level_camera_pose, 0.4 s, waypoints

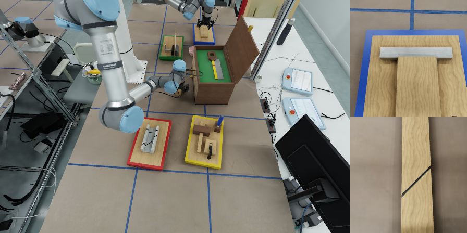R 40 984 901, 2 98 21, 100 -1 -6, 63. L 288 921 1663, 1 94 34, 100 0 -4, 84. Camera 1006, 1 82 57, 100 -1 0
R510746475502598521600499494063 L572730666501594534600500496084

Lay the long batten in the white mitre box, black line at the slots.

R510747475502598520600499494062
